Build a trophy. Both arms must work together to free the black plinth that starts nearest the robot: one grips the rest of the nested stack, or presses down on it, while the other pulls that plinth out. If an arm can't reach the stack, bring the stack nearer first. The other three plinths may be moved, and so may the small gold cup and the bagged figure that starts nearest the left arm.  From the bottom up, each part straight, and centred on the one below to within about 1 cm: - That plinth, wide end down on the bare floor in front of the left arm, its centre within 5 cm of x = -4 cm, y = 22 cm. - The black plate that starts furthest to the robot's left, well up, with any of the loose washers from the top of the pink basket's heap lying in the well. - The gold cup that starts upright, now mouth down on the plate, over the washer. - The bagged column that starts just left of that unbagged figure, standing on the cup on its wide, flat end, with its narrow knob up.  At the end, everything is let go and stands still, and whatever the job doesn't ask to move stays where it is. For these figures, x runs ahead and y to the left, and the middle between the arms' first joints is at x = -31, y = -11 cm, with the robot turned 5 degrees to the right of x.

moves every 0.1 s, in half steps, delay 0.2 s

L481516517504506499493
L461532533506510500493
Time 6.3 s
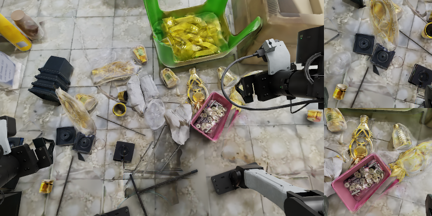C573 R562620305486589544595500530098 L412620260487588545596500527098

L446544549511516500500
L442544562515522499493
L443540569522526499493
L445534570523526500500
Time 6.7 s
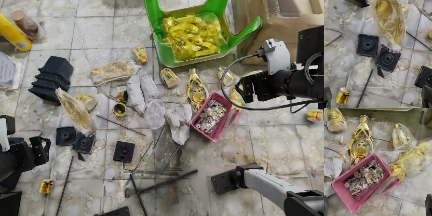C573 R562620305486589544595500530098 L405627263489589544597500525089

L446534572525528501492
L446534572525528501492
L447534570523528500500
L445534570523528500493
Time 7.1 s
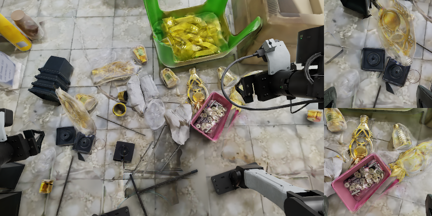C573 R562620305486589544595500530098 L395635272493586551599498516078

L446534568525528501493
L446532568525528501500
L444530567525528501492
L444528567525528501492
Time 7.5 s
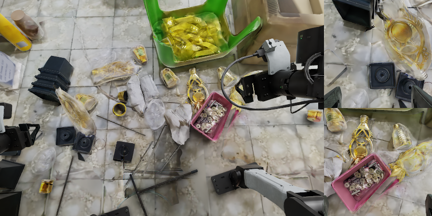C573 R562620305486589544595500530098 L386644280499583556600497506071

L441520568527526501500
L441514570528526504493
L441514568528526504493
L442518566529526502500
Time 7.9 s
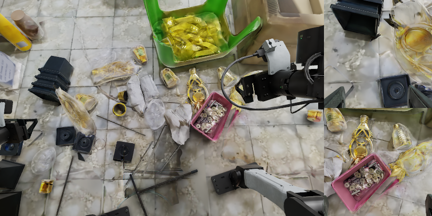C573 R562620305486589544595500530098 L377653288506580560600495496061

L445524565527524501492
L447526564525524501492
L449528565525524501495
L455532565523522500500
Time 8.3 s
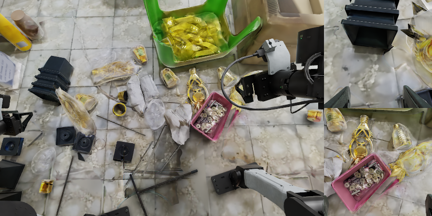C573 R562620305486589544595500530098 L368661297511575565599496487050

L461538560522520497500
L469538557520518497500
L478522543518514498500
L486516538516512497500
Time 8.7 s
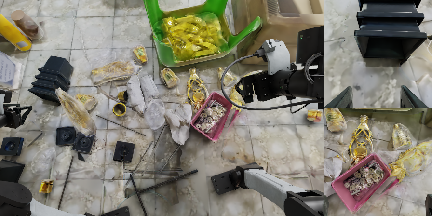C573 R562620305486589544595500530098 L362668304516572567598498480049

L492510535516510497500
L491512537516510497500
L497518533514510497500
L499516532512510496500
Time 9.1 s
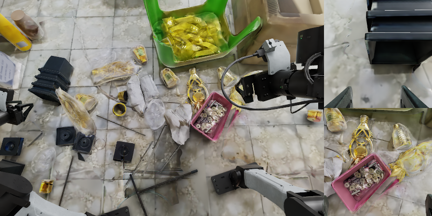C573 R562620305486589544595500530098 L358673309517570569597499477049

L501510528512510496500
L501504528512510496500
L503504527512510496500
L504506525510510495500
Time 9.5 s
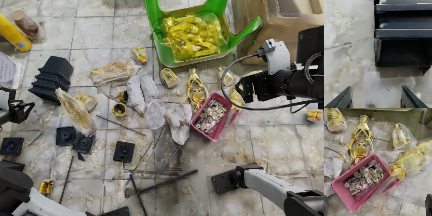C573 R562620305486589544595500530098 L356677311518569570597499476049

L505508523510510495500
L508504520510508495500
L514502516508508495500
L514498516508508495500
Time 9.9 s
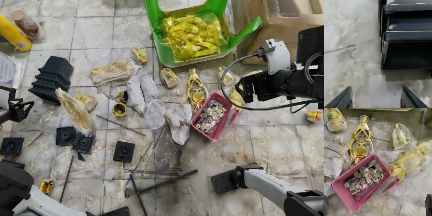C573 R562620305486589544595500530098 L355678313518569570597500476049

L514498514508508495500
L514498514508508495500
L514498514508508495500
L513500511506508494500
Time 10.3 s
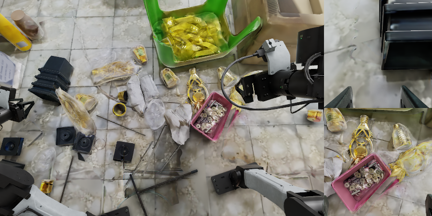C573 R562620305486589544595500530098 L355678313518568571597500476049

L509500510506506496500
L506498506
L504496501
hold
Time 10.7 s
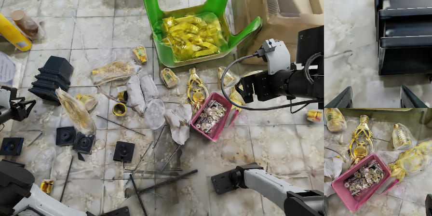C573 R562620305486589544595500530098 L356679315522565572596498473049

hold
hold
L507510517498504499500
L514520533498508499500
L522528540497510497500
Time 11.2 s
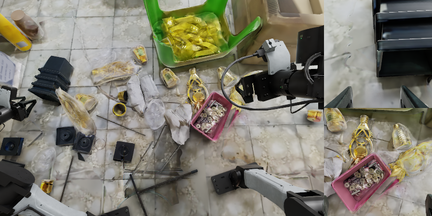C573 R562620305486589544595500530098 L356678315522565573596499472049

L529532521495508492500
L524532511493504491500
L518528504493500491500
L512526507494500494500
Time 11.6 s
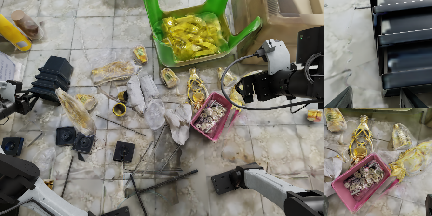C573 R562620305486589544595500530098 L358680322524563573594502467049

L512524507494498494500
L512522509494498494500
L509520510494498494500
L505520510495496496500
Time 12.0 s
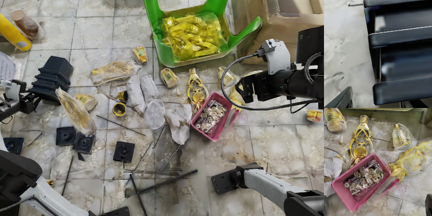C573 R562620305486589544595500530098 L360683324526564572594500466049

L505522508494496494500
L506520502494496494500
L503518499493496495500
L501514496493494495500
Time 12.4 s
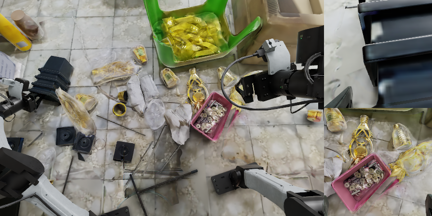C573 R562620305486589544595500530098 L361685326527564572593500465049

L499510496493494495500
L499510496493494495500
L499512496495494496500
L499510496495496496500
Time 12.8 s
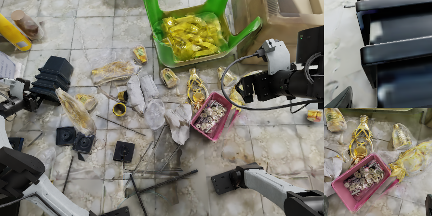C573 R562620305486589544595500530098 L361685327527564572594500465049

L499510496494496498500
L499510496
L499510496
L499510496
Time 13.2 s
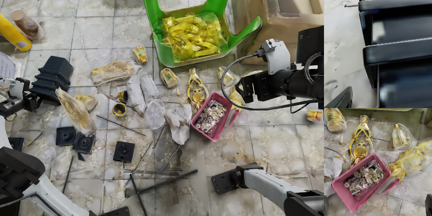C573 R562620305486589544595500530098 L361685327527564572594498466049

L499508496
L499508496
L501506496
L501506496
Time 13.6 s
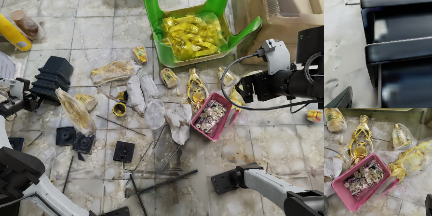C573 R562620305486589544595500530098 L361686326526565572594498467049

L501506496
L503506497
L503504497
L501502496
L501502498
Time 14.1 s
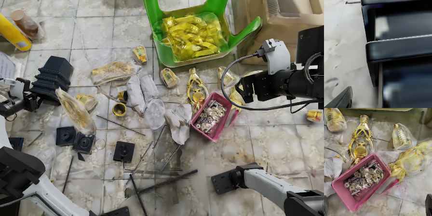C573 R562620305486589544595500530098 L361686326526565571594498467049

hold
L500502500500502500460
L500500500502502501460
L500496500502500501473
L499492502504500501493
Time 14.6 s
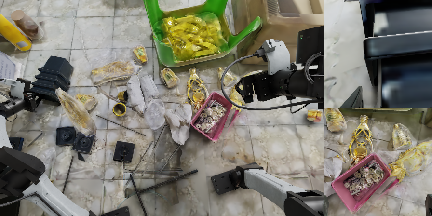C573 R562620305486589544595500530098 L361687326527565571594497467008

L499492502502500501495
L500492500502500501495
L500492500502500501495
L500492500
